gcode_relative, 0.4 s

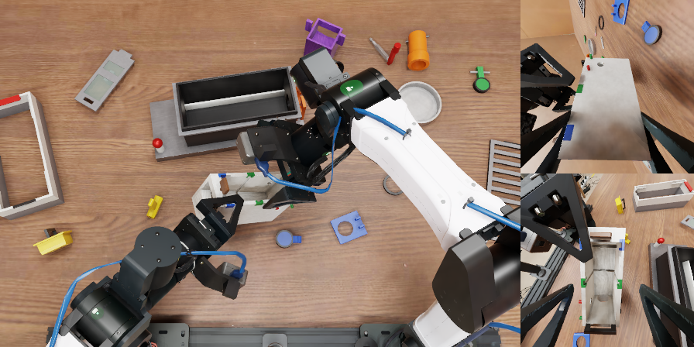R 252 26 182, -27 64 -72, 95 30 -9, 88. L 202 84 160, 68 -56 -47, -23 44 -87, 83. Camera 28 35 895, 31 -1 -95, 0 -100 1

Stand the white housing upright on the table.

T1 G91 G1 X-4.2 Y8.7 Z-10.1 A0.2 B-0.5 C-0.2 S87.2
T2 G91 G1 X0.0 Y0.0 Z0.0 A0.0 B0.0 C0.0 S41.3
